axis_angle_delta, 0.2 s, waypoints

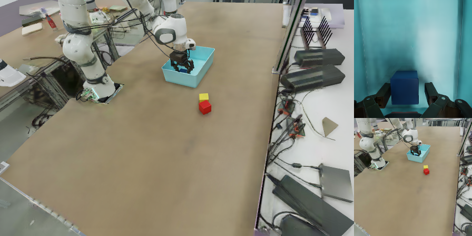R 437 293 27, 0 0 -100, 100 -5 0, 64. Camera 886 -596 734, -35 56 -75, 90 41 -11

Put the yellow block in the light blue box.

position: -0.3 0.1 0.5; rotation: 0.80 -0.26 -0.54 0.2; gripper: 6.4
